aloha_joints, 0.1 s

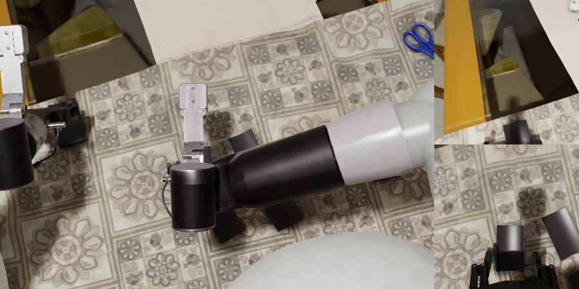R joints 79 10 -106 -94 145 -17 -80, 399 25 49, 41 -10 -91, -21 -98 1, 59. L joints -74 55 91 -94 -110 33 36, 541 251 99, 56 -8 -82, -14 -99 0, 69. Camera 110 61 1080, 30 -7 -95, -23 -97 0
[-1.299, 0.962, 1.594, -1.642, -1.924, 0.572, 0.636, 0.99, 1.381, 0.177, -1.852, -1.640, 2.530, -0.303, -1.389, 0.86]

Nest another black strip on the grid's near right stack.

[-1.299, 0.962, 1.594, -1.642, -1.924, 0.572, 0.636, 0.99, 1.359, 0.166, -1.870, -1.590, 2.523, -0.287, -1.353, 0.87]
